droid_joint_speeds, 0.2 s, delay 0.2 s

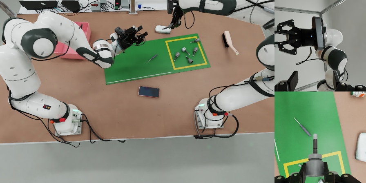R joints 20 2 6 -114 7 120 -64, 514 -248 306, 3 13 -99, 100 -6 3, 33. L joints -21 30 -21 -125 -138 85 79, 423 -46 366, 14 -83 54, -9 54 84, 64. Camera -174 26 1018, 31 -2 -95, -4 -100 1

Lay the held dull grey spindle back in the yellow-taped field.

[-0.08, 0.06, -0.08, -0.13, 0.16, 0.21, -0.16, 0.99, 0.00, 0.00, 0.00, 0.00, 0.00, 0.00, 0.00, 0.28]
